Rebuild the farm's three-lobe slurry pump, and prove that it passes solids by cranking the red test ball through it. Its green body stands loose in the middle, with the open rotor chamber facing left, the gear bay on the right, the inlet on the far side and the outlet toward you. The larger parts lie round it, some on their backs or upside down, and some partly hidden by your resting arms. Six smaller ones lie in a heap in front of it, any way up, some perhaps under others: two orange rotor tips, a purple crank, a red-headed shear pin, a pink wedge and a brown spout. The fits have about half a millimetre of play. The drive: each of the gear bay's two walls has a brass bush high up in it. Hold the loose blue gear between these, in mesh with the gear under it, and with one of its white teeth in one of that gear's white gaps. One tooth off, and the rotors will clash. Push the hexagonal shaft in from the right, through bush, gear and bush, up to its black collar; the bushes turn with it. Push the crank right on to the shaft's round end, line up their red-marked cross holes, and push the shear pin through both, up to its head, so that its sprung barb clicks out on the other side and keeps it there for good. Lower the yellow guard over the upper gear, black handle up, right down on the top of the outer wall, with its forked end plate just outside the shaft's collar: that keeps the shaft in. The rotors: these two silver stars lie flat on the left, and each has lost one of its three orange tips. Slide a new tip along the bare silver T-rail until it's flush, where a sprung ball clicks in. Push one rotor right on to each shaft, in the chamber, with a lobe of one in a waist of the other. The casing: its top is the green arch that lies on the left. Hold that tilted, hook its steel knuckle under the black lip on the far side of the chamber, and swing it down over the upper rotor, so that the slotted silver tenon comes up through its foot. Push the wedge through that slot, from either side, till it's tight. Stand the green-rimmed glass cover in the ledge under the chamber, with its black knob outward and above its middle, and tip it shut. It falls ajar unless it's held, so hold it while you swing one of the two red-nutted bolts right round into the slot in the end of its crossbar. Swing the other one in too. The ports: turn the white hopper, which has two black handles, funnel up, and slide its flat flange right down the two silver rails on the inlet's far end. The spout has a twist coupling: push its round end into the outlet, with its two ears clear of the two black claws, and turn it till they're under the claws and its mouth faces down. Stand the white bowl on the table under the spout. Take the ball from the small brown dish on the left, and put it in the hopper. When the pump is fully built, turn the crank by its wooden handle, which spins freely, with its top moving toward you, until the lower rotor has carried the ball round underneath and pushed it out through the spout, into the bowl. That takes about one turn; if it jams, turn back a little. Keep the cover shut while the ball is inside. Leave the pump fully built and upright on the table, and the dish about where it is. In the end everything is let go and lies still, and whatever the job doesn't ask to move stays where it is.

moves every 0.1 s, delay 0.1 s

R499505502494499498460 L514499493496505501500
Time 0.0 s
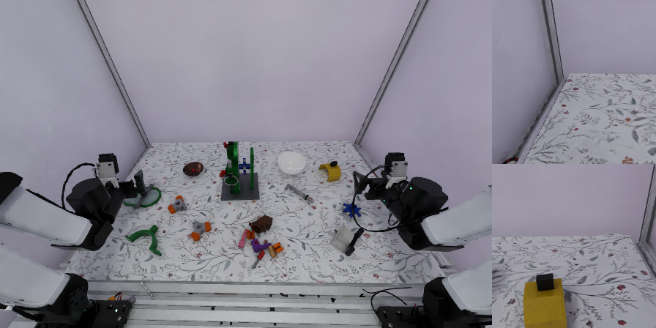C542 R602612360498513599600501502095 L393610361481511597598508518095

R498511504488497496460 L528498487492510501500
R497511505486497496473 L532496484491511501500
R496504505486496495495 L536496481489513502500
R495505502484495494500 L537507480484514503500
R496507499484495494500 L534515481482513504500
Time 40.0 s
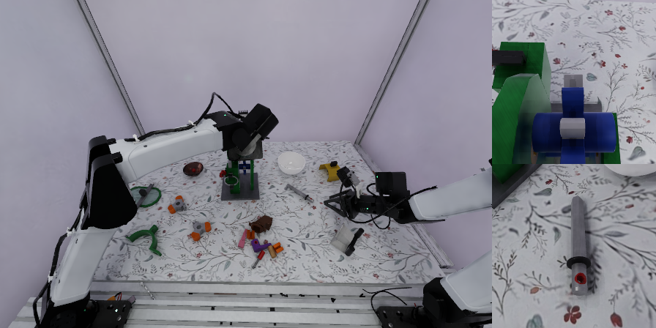C542 R569635348434553553572526564044 L496599373501569572600496503010

L496510494495501503491
L496510494495501503491
L497510495496501503491
L497510496496501503491
L498509497497501503491
L499509497497501502491
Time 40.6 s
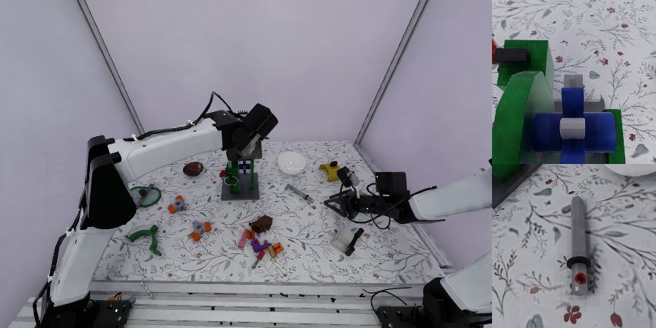C542 R569635348434553553572526564044 L496599372500570571600497503010

L498509497497501502491
L499509497497501502491
L499509497497501502491
L499509497497501502491
L499509497497500502491
L499509497497501502491
L499509497497501502491
L499509497497501502491
L499509497497501502491
L498507498497500504491
L498505498496501505491
L499505497499500504491
L502491506508497500491
L503485509511497496491
L504485509510497495491
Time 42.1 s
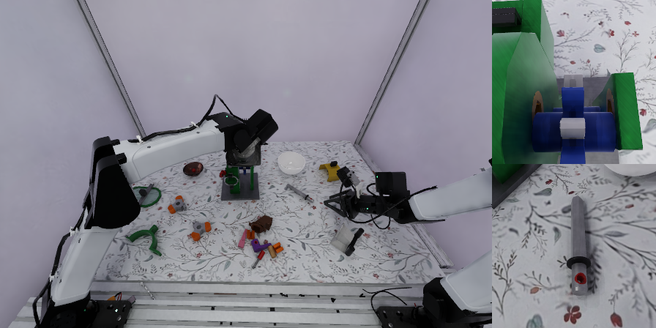C542 R569635348434553553572526564044 L495605369499577564600502499010

L504483510508497494491
L504478512507497494491
L504478513506497495491
L503478513505497497491
L503479513507496497491
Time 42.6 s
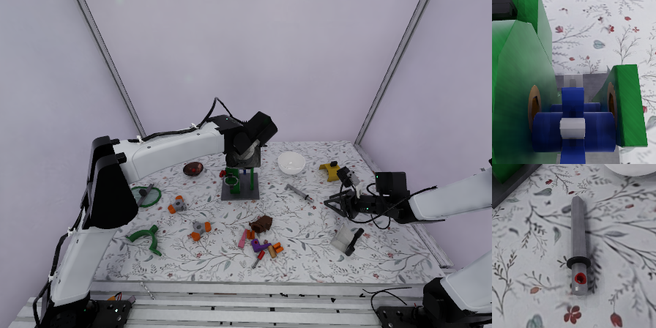C542 R569635348434553553572526564044 L495606368500578562600502498010

L503479512511496497491
L503479512512496496491
L503480513512496497491
L503479513512496497491
L503479513511496497491
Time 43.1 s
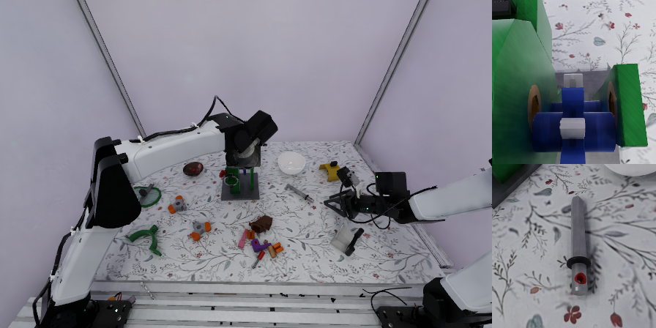C542 R569635348434553553572526564044 L495606368500579562600502498010

L503479513511496497491
L502480512511496497491
L502480512511496497491
L502480512511496497491
L502481512510497497491
L502481512509497497491
L502481511509497496491
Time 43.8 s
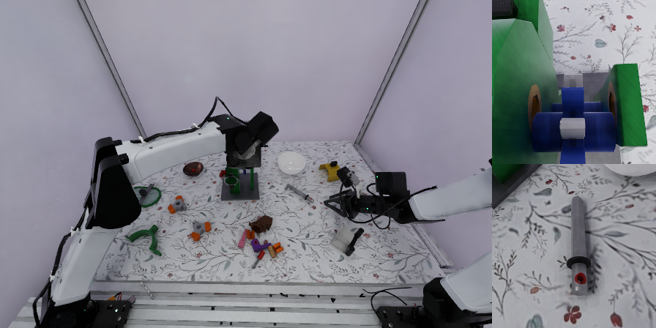C542 R569635348434553553572526564044 L495606368499578563600503499010

L502481511508497496491
L502482511508498497491
L501484509506498497491
L501485507505499497491
L501489503502500497491
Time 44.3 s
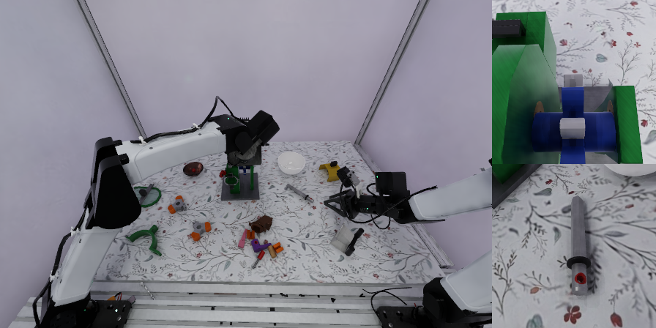C542 R569635348434553553572526564044 L495603371497572569600502502010

L501499495496502498491
L502504492494503499491
L501506492493503499491
L501508492493503499491
L502509492493503499491
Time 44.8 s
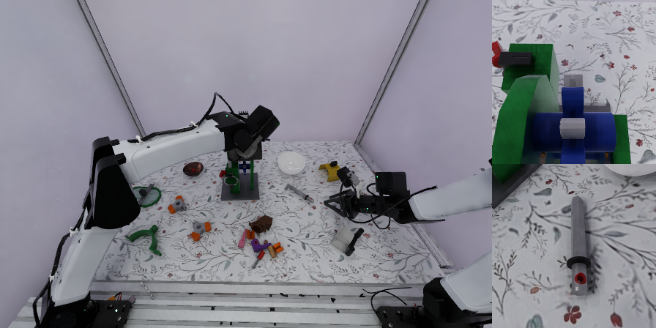C542 R569635348434553553572526564044 L495599373497569572600500504010

L502508493494503499491
L502507495496502500491
L502505497
L502503498
L502502500
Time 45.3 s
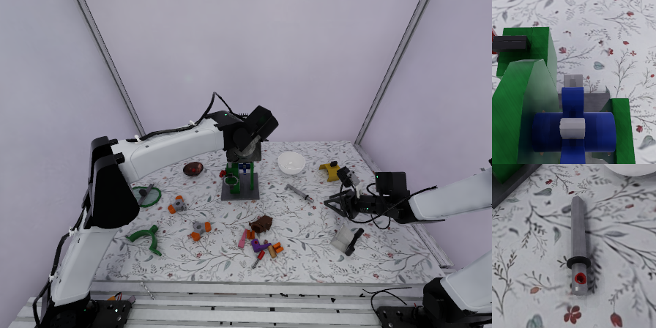C542 R569635348434553553572526564044 L495601371499573569600500502010

L502501500
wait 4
L501504500
L501507501
L501510500
L501512500
L501508500
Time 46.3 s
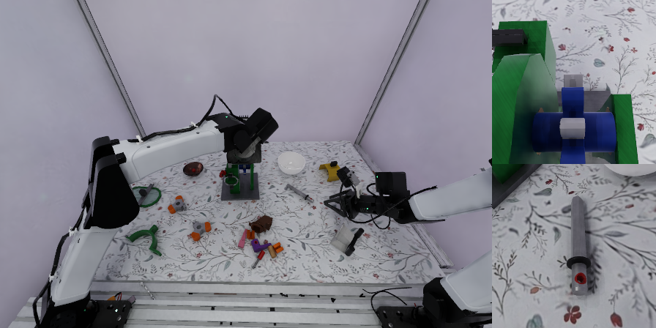C542 R569635348434553553572526564044 L495604371498573568600501502010

L502506500
L502509500
L501509500
L501509500
L501509500
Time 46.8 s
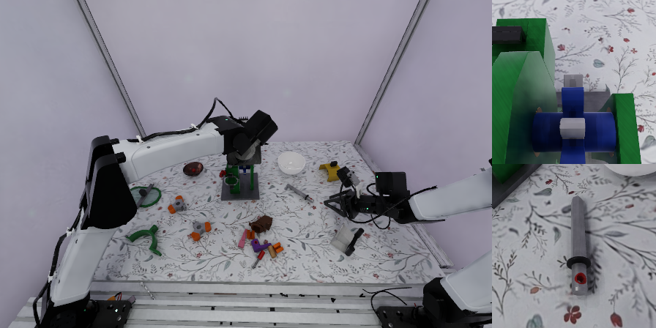C542 R569635348434553553572526564044 L495604371499572569600499502010

L501509500
L501509499
L501509499
L501508499
L501508499
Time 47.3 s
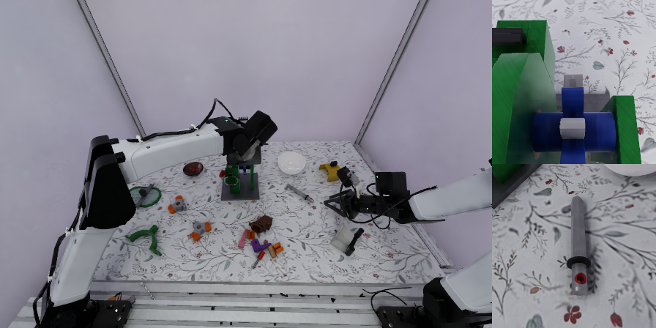C542 R569635348434553553572526564044 L495604372499572570600499502010

L501508498
L501508498
L501508498
L501507498
L501507497
L501507498
L501507498
L500507498
L500507498
L500506499
L500506499
L499506499
L500506499
L500506499
L500506499
L500506499
L500506499
L500505499
L500505499
L500505499
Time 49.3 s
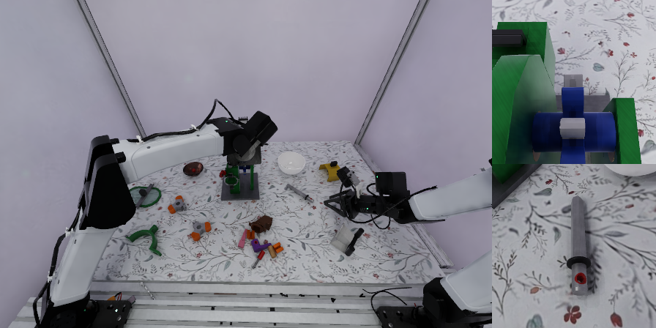C542 R569635348434553553572526564044 L495604372499571570600499502010

L499505499
L499506498497500500491
L499506498496500500491
L500506498497500501491
L501506497497501503491
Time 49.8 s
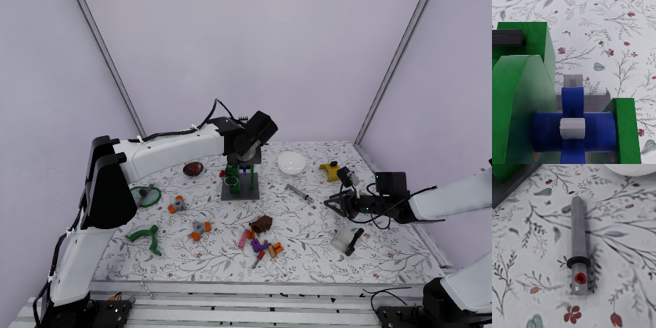C542 R569635348434553553572526564044 L495604372498572570600500503010

L501506498499501503491
L501507499501501502491
L499507500502500500491
L498507500502500498491
L498505496499502497491
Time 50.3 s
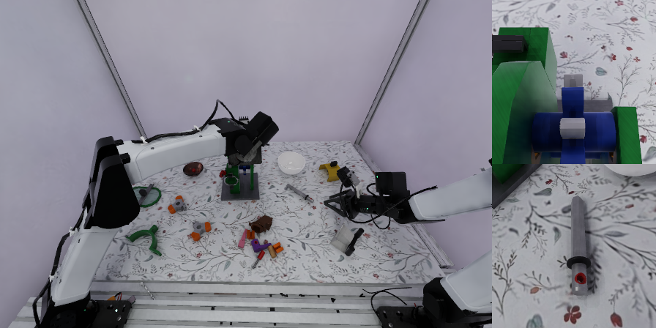C542 R569635348434553553572526564044 L495605374497569572600500505010

L498500492496503496491
L499496494496502498491
L500496493496502500492
L501496493496502500492
L501495495497501499492
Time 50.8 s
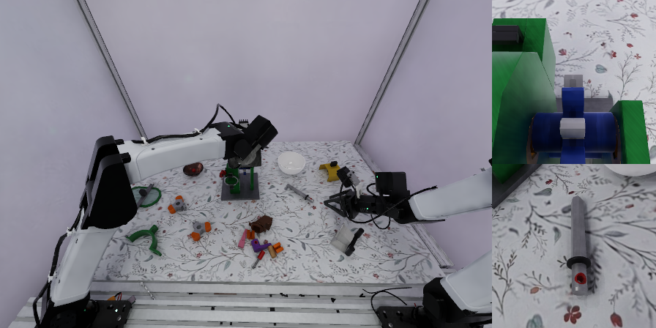C542 R569635348434553553572526564044 L495606373498570571600500503010

L499496496
L499496496
L499495496
L499496496
L499496496
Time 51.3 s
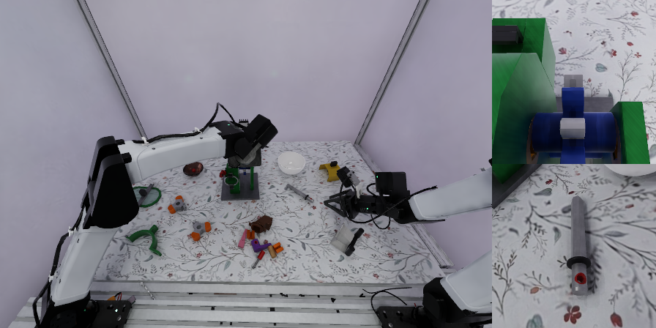C542 R569635348434553553572526564044 L495606373498571570600500503010

L499496496
L499496496
L499496496
L499496496
L499496496
L499497496
L499497496
L499497497
L499497496
L499497497
L500496495499500501492
L500495493499500502492
L500495493500501502492
L499496496502502502492
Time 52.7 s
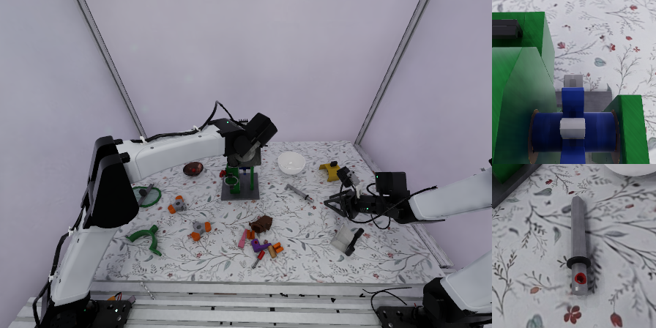C542 R569635348434553553572526564044 L495606371499574567600500502010

L499496502504502499492
L499496504504502498492
L500496505504500499492
L500496505503499501492
L500496506503499501492
